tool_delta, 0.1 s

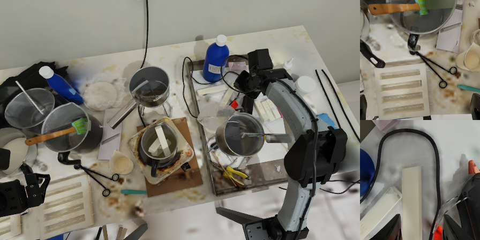R 265 706 424, -2 90 43, 83 26 -50, 39. L -363 484 28, -8 89 46, 98 -1 19, 98. Camera 794, 1 93 36, 100 -1 0

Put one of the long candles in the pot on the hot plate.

R505493498502503499501 L500500500500500500501
